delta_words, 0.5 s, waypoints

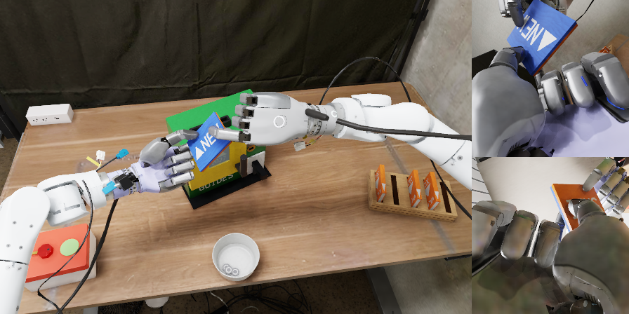R -35 483 459, -78 40 47, 57 76 30, 4, tips -56 -154 225, -55 -167 227, -30 -142 132, -9 -145 129, 10 -152 121. L -72 510 478, 77 -64 -1, 61 73 31, 5, tips -50 165 210, -50 179 212, -24 157 120, -4 160 116, 15 165 107. Camera 876, 0 77 64, 100 0 0

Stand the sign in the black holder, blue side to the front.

R right 1 up 1 away 2 tipaway 0 open 26t493513505i496490504r500500500 L down 3 near 1 tipaway 0 close 5t500500500i500500500r500500500l500500500
